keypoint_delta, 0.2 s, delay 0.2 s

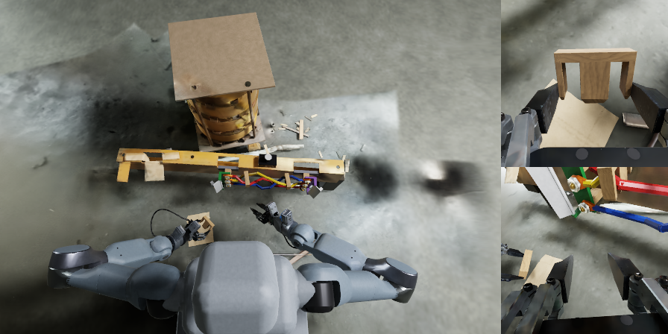R 35 1257 278, -64 55 53, 75 28 60, 41. L -221 1394 207, 52 74 43, 69 -5 -72, 72. Camera 1546, 1 93 36, 100 -1 0

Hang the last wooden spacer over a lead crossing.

R494499498502501503496500497 L582487540522451534543453517
